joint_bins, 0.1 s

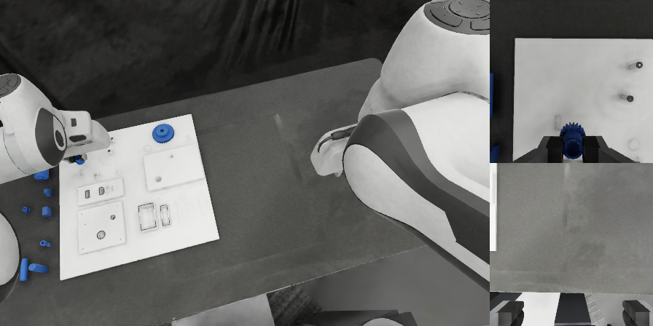R joints 1 -37 -1 -158 -1 119 46, 325 -249 316, -4 -1 -100, -1 -100 1, 77. L joints 8 39 -2 -106 3 145 50, 637 315 75, 1 2 -100, -3 -100 -2, 14. Camera 167 8 790, 41 -12 -90, -30 -95 -1

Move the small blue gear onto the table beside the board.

128 128 128 128 128 128 128 254 131 128 129 129 127 128 132 32
